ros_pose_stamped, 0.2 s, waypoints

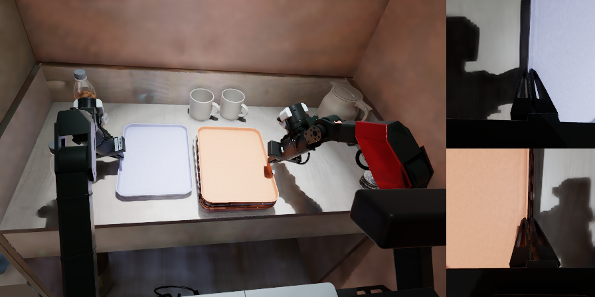R 438 -117 90, 37 26 -89, -1 -96 -28, 2. L 506 345 24, 39 -24 -89, 5 -96 28, 1. Camera -123 189 719, 68 -18 -71, -11 -98 14
right_pose: {position: {x: 0.4379, y: -0.1170, z: 0.0904}, orientation: {x: -0.972, y: 0.032, z: -0.187, w: 0.140}}
right_gripper: {position: 0.0019}
left_pose: {position: {x: 0.5055, y: 0.3448, z: 0.0245}, orientation: {x: 0.971, y: 0.051, z: 0.192, w: 0.136}}
left_gripper: {position: 0.0011}

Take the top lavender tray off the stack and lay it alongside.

right_pose: {position: {x: 0.4379, y: -0.1170, z: 0.0903}, orientation: {x: -0.972, y: 0.032, z: -0.186, w: 0.140}}
right_gripper: {position: 0.0000}
left_pose: {position: {x: 0.5034, y: 0.3439, z: 0.0152}, orientation: {x: 0.971, y: 0.050, z: 0.188, w: 0.137}}
left_gripper: {position: 0.0000}
